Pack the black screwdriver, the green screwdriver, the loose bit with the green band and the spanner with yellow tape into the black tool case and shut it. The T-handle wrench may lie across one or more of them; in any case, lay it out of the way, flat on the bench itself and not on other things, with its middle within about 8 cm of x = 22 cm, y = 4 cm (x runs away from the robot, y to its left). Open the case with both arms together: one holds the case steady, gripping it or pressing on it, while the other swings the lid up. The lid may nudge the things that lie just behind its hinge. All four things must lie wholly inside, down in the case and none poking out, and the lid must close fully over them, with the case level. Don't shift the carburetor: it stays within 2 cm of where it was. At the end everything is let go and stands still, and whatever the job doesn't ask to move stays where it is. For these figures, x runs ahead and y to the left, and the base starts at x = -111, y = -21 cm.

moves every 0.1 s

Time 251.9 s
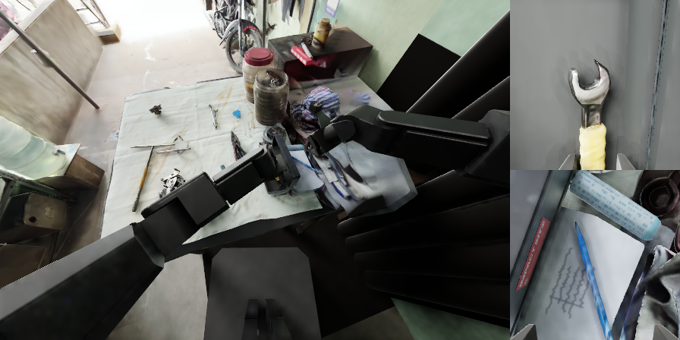C560 R550609335476591534582500558056e625542281 L523643322536593508590463523019e447592276

L485472497
L473458495502500499517
L465449494503500500517
L466458490503500500509
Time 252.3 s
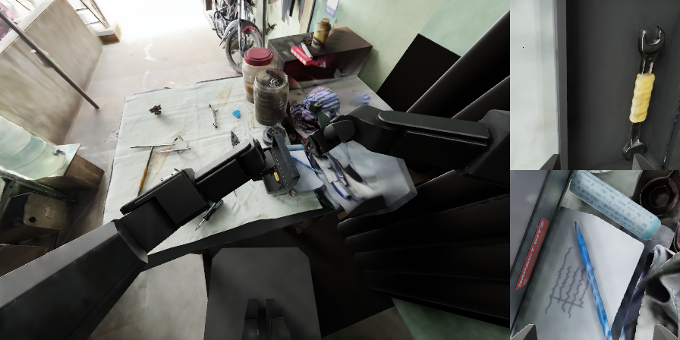C560 R550609335476591534582500558056e625542281 L511632318534594505590466529035e437589277

L472469489503501501500
L473478484500500501500
L481482491
L479481492502500501500
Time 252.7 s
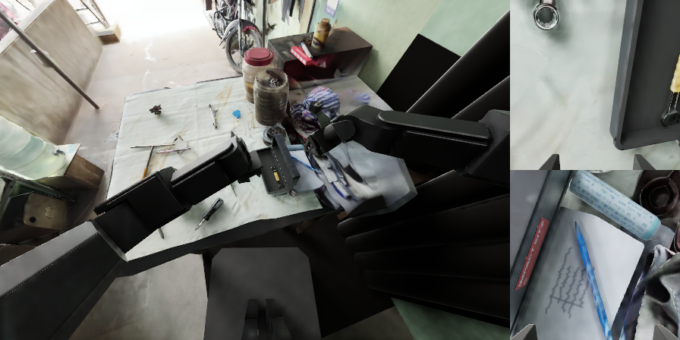C560 R550609335476591534581500558056e625542281 L500627313531595504590470532035e426586276

L475481487500499501500
L469479486500500502500e471488494
L478484491
L482488487500500500500
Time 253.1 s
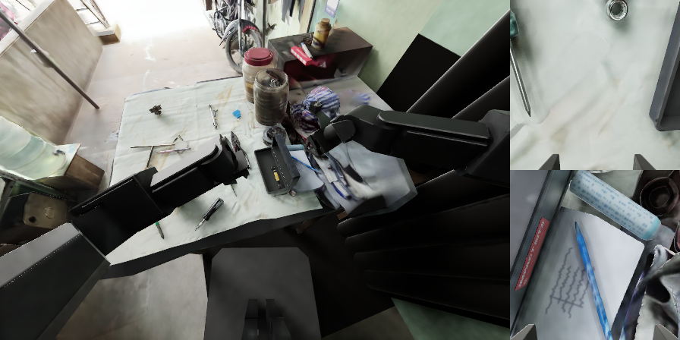C560 R550609335476591534582500558056e625542281 L490622309527596503590474536035e418582274

L476488483499499501500
L466488480498499502500
L477491485
L480494483498500500500
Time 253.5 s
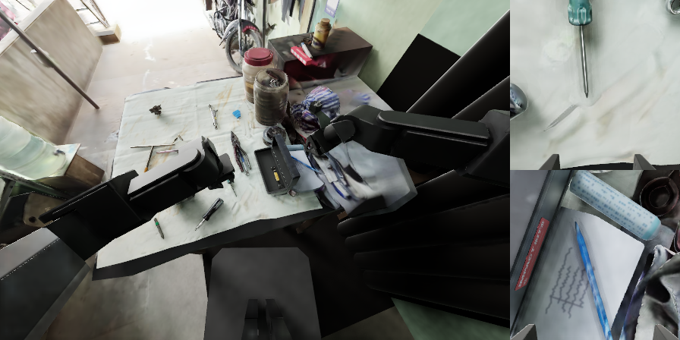C560 R550609335476591534581500558056e625542281 L479620304524597501589478539035e410580271

L475493481498499501500
L465495478497498502500
L476495484
L477493486499499501500
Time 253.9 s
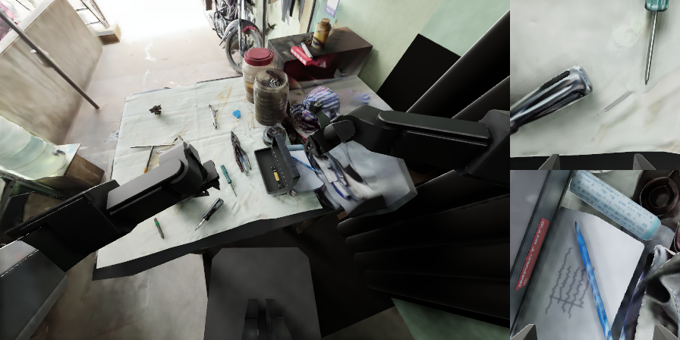C560 R550609335476591534581500558056e625542281 L468620298521598497589482543035e402578264

L475493483498498501500
L466495479497497502500
L476494484
R501497501 L478493486499499500500
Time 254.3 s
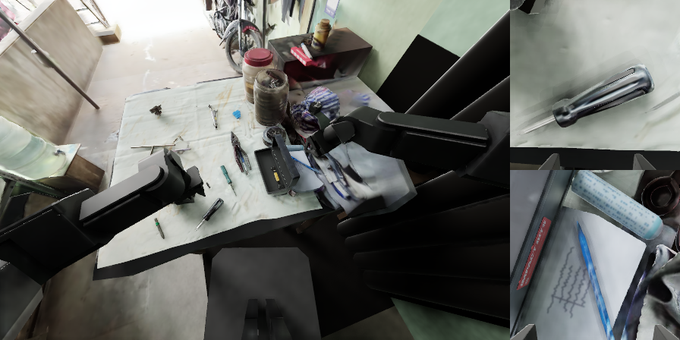C560 R549610334475591534581500558056e625543281 L457621293518598494587486548035e394575256

R500498502 L475496483498499500500
R500499502 L467499479497498502500
R500498502 L476497485e480484485
R501498502 L479498487499499501500e482484485
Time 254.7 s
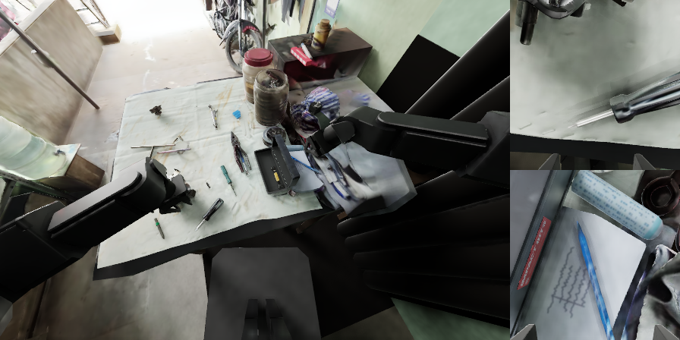C560 R549610334475591534581500558056e625543281 L447623286517598490585491552035e388571247

R501498502 L473497488500499502500
R501499501 L467502481497498502500
R501499502 L477502484497498501500
R501498501 L478501488498498501500
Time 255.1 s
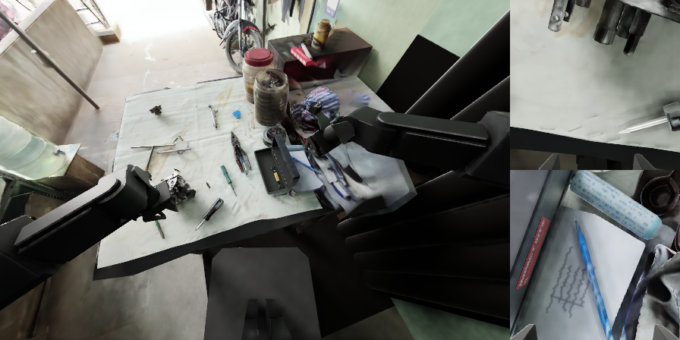C560 R550610335476591534582500558056e625543281 L437624281515598488584494554035e382567239

R501498501 L477502488498498501500e486482485
R500498501 L472504485497497502500e484479484
R499498500 L473501492499499504500
L483501493
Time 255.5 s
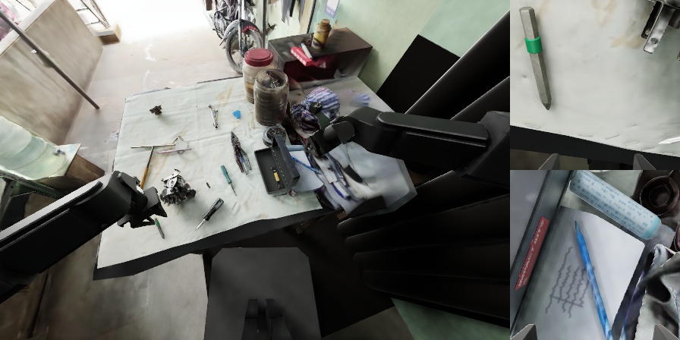C560 R550610335476591534582500558056e625543281 L428626277514598485582497557035e379563233

L488501492498499501500
L488499493
L490499495
L491499495499499500500
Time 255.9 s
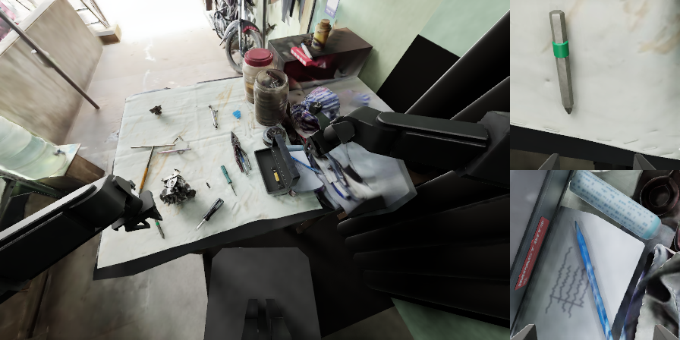C560 R550610335476591534582500558056e625543281 L425627275513598484581498558035e377561230

L492499495e494489498
L491498496e494488499
L488497497500500503500
L493498496
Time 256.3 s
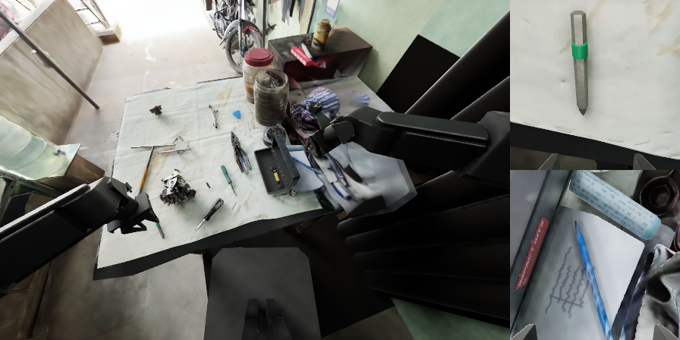C560 R550610335476591534582500558056e625543281 L422628274514598483581499559035e376559229

L497498498
L498497498
L498497499
L498497499
L498497499
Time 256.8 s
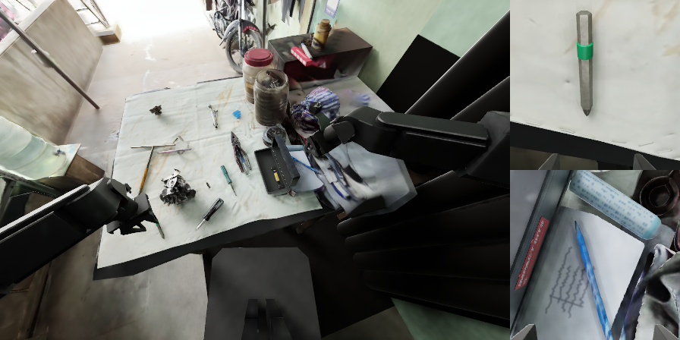C560 R550610335476591534582500558056e625543281 L422628274513598483581500559035e376558229

L499497499
L501497500
L501497500
L501498500
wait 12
L498512501
L495524501
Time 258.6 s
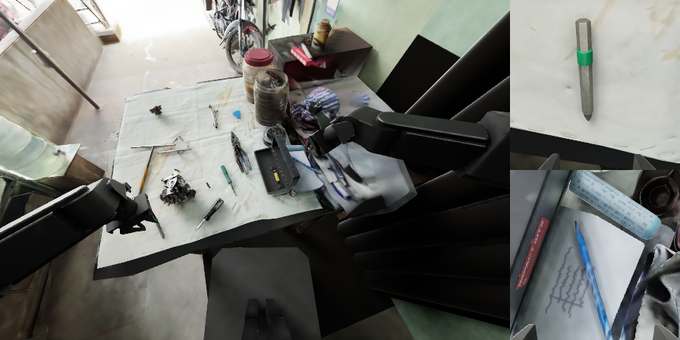C560 R550610335476591534582500558056e625543281 L421628274513598484582499558035e376558229

L494522498
L497522499498497500500
L499520502
L499522499
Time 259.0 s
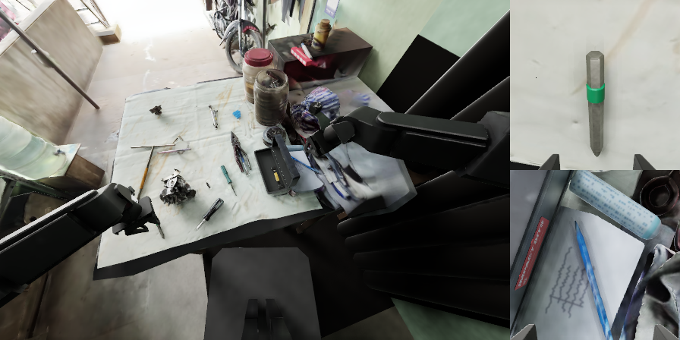C560 R550610335476591535582500558056e625543281 L419636274512598484582500558035e377561228

L499518498
L500514499
L501513499
L502513498
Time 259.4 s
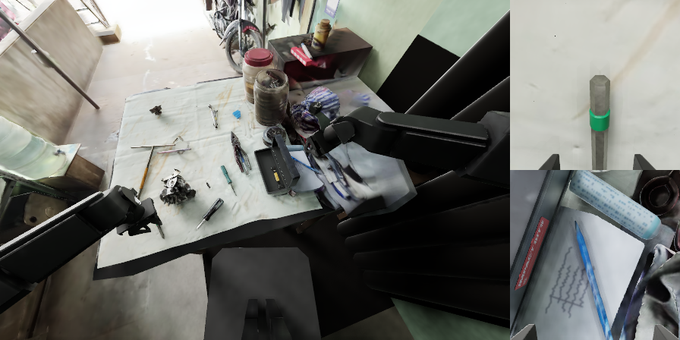C560 R550610335476591534582500558056e625543281 L418640275512598484581500558035e378564227

L502513497
L502512498
L501512498
L502510498
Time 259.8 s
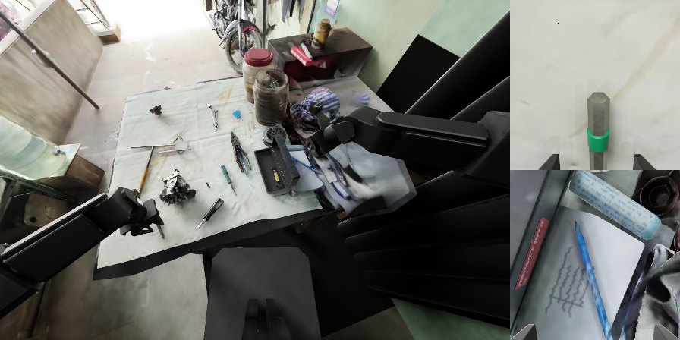C560 R550610335476591535582500558056e625543281 L418643275512598485581500559035e379565227

L501507497
L502505497
L502505498
L502505499
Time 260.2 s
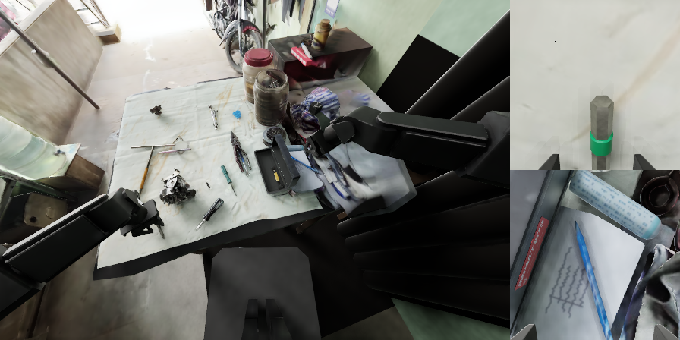C560 R550610335476591534582500558056e625543281 L418644275512598484581500559035e379565227

L502504499
L502502499
hold
hold
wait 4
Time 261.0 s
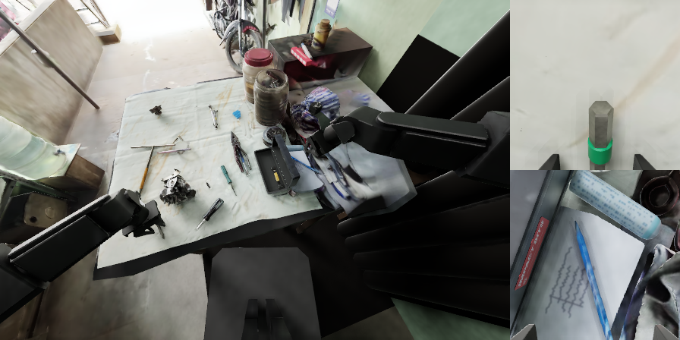C560 R550610335476591535582500558056e625543281 L419645274512598484580500559035e380566227

L500499500500500500465
L500499500500500500464
L500499500500500500479
L500499500500500500493
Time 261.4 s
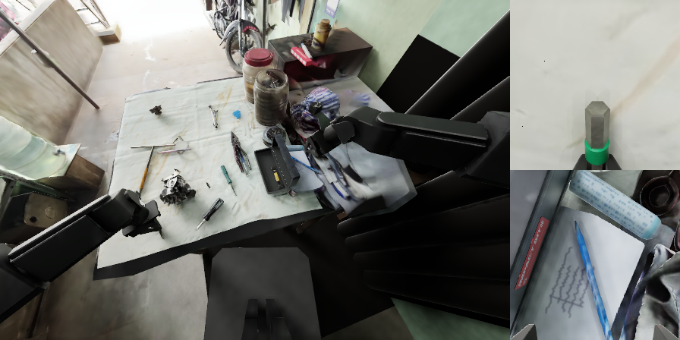C560 R550610335476591535582500558056e625543281 L419645274512598484580500559008e380566227

L500499500500500500493
L500499500500500500493
L500484500
L500470500
L504451511
L503438521503503500493
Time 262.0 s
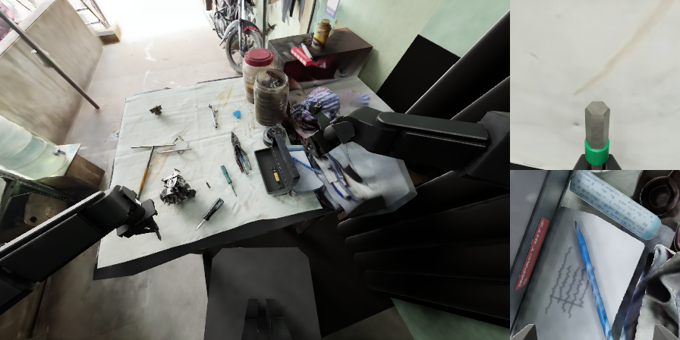C560 R550610335476591534582500558056e625543281 L420636274514597480579501561008e378563230

L508436536506505499493
L512443538505506499493
L522452539504506499493
L526458540504506500493
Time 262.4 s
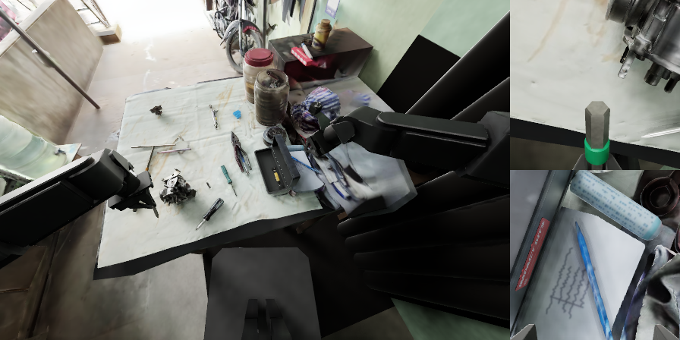C560 R550610335476591534582500558056e625543281 L426617288514597482582499557008e377555244

L533472532504506499493
L537484524504506498493e514493541
L538491517502507497493e515494537
L521488516503505499493
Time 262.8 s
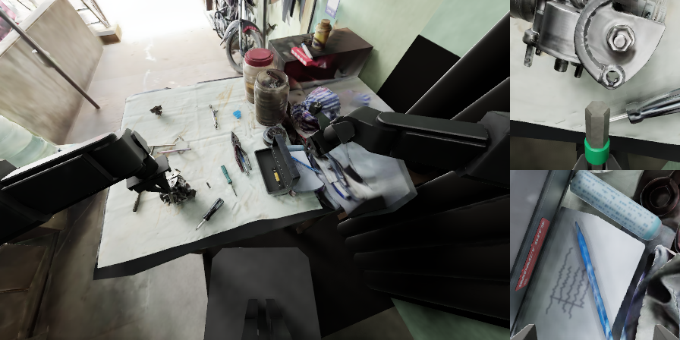C560 R550610335476591535582500558056e625543281 L438612296514598483586496551008e382553260

L523491514502504498493
L528495513501503498493
L537495518502505498493
L524495514502503498493
